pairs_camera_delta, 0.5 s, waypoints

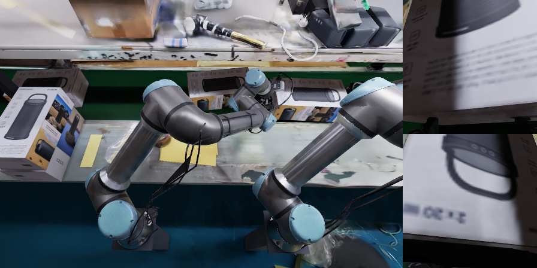R 738 -178 1110, -47 7 88, 6 -99 11, 88. L 376 -197 1128, 52 12 85, -5 99 -11, 87. Camera 953, 0 -52 -86

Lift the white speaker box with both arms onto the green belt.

R: position x=+16 y=-30 z=+21 rotation rx=+0.0 ry=-1.2 rz=-1.7 | L: position x=+21 y=-18 z=+13 rotation rx=-0.2 ry=-0.4 rz=-1.7 grip=+1
